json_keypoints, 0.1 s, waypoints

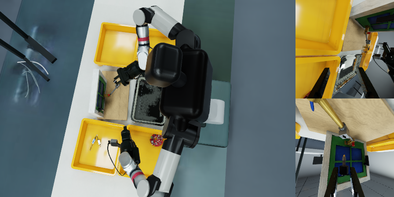R 384 -69 182, 73 43 -53, -50 86 0, 22. L 273 244 127, 24 -66 -71, 24 -67 71, 63. Camera 127 276 1457, 3 -20 -98, -99 -14 0
{"right": {"points": [296.2, -119.9, 245.4, 394.6, -86.9, 181.7, 373.7, -50.9, 181.7]}, "left": {"points": [244.6, 323.9, 212.3, 283.1, 216.6, 156.6, 263.6, 271.8, 98.2]}}

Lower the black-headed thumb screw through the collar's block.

{"right": {"points": [297.9, -120.9, 234.7, 391.0, -77.8, 171.6, 380.9, -60.6, 171.6]}, "left": {"points": [244.8, 323.9, 212.7, 283.2, 216.6, 156.9, 263.8, 271.8, 98.6]}}
